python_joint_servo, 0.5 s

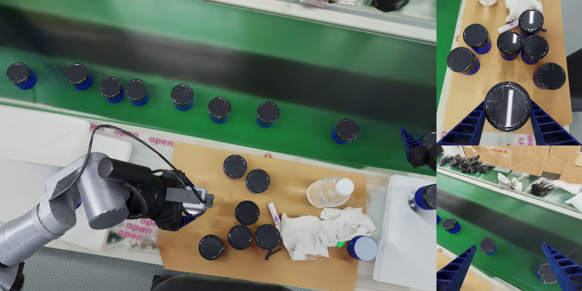R joints -7 -40 -34 -103 -71 75 -124, 444 -416 236, 76 32 -56, 38 -93 -1, 103. L joints -19 44 -31 -127 61 77 125, 244 50 111, 0 -57 -82, -100 0 0, 59. Camera 192 -9 1023, 21 2 -98, 9 -100 0
right.servo_j([-0.119, -0.706, -0.601, -1.802, -1.246, 1.314, -2.160])
right.gripper.move(0.103)
left.servo_j([-0.340, 0.771, -0.544, -2.219, 1.072, 1.339, 2.187])
left.gripper.move(0.059)

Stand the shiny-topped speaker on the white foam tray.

left.servo_j([-0.050, 0.978, -0.265, -2.335, 1.164, 1.214, 2.137])
left.gripper.move(0.044)
